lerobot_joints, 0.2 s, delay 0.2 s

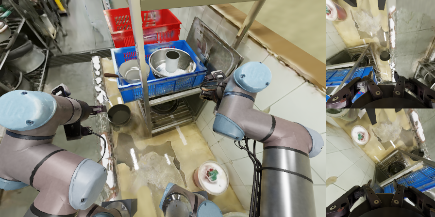R joints 62 -111 107 -110 -86 -3, 458 -293 952, 40 -14 -90, 39 92 4, 70. L joints 66 -120 113 -109 -75 -25, 429 250 961, 51 6 -86, -9 100 1, 70. Camera 133 -8 1432, 53 -8 -85, -8 -100 4
{"right_j1.pos": 61.6, "right_j2.pos": -111.0, "right_j3.pos": 106.7, "right_j4.pos": -110.0, "right_j5.pos": -85.9, "right_j6.pos": -3.2, "right_grip.pos": 80, "left_j1.pos": 66.0, "left_j2.pos": -120.3, "left_j3.pos": 112.6, "left_j4.pos": -109.1, "left_j5.pos": -75.2, "left_j6.pos": -24.6, "left_grip.pos": 80}

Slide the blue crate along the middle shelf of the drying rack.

{"right_j1.pos": 75.3, "right_j2.pos": -80.7, "right_j3.pos": 80.7, "right_j4.pos": -105.3, "right_j5.pos": -104.2, "right_j6.pos": 45.4, "right_grip.pos": 57, "left_j1.pos": 60.4, "left_j2.pos": -105.4, "left_j3.pos": 108.9, "left_j4.pos": -123.5, "left_j5.pos": -65.1, "left_j6.pos": -33.5, "left_grip.pos": 56}
